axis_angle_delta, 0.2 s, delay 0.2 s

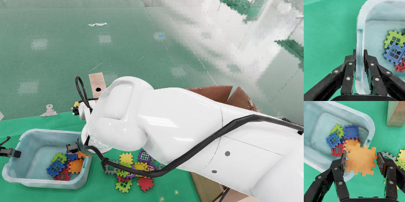R 506 37 188, 36 26 -89, 19 -96 -20, 56. L 566 282 108, 28 -14 -95, -26 -96 7, 13. Camera 222 -55 745, 60 -22 -77, -23 -97 10

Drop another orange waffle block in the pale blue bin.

right position: 0.2 4.8 0.3; rotation: 0.49 -0.33 0.81 12.0; gripper: 4.1
left gripper: 0.3
